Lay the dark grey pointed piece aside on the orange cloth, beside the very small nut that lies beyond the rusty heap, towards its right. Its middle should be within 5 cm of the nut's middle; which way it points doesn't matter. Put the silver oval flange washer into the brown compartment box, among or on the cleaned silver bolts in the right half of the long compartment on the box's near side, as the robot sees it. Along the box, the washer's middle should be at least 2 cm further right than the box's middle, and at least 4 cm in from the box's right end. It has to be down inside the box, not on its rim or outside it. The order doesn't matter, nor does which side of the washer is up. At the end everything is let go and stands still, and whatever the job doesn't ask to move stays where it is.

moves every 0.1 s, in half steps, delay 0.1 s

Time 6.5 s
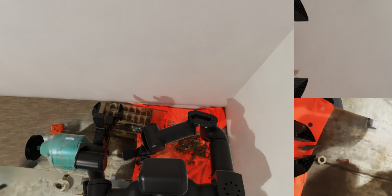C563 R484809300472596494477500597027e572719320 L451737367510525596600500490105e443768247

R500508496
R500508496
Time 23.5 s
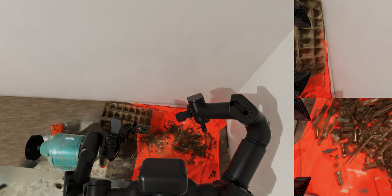C563 R587792353534594495483512598105e600670314 L474759344522564574597497474086e417758255

L539540450476508504495e450460517
L537538449476506504493e449456523
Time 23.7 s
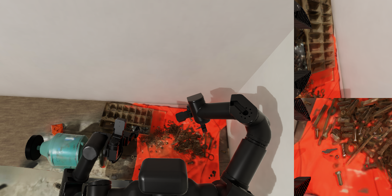C563 R587792353534594495483512598105e600670314 L478763339523570567596495472082e412754256

L534538445475504506495
L533532451478504504500
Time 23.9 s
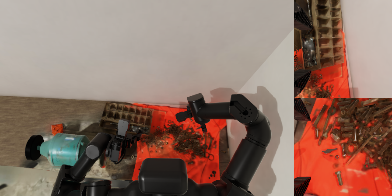C563 R587792353534594495483512598105e600670314 L481767334522576561596494472078e409751259

L533532453476502504494e456444542
L531534449473500505494e448426555
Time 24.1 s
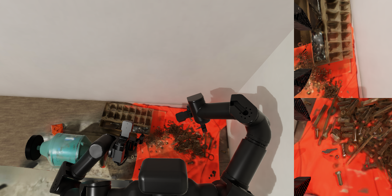C563 R587792353534594495483512598105e600670314 L484769330522580555596493472077e407748261

L529532451477502506500
L529530449477502506493
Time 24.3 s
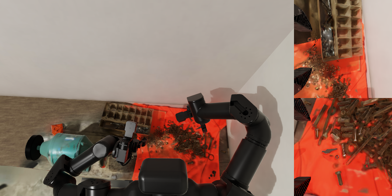C563 R587792353534594495483512598105e600670314 L488773324521586546596491473072e402740268

L530532443475498508495e485432571
L523526454479498508500e492440563
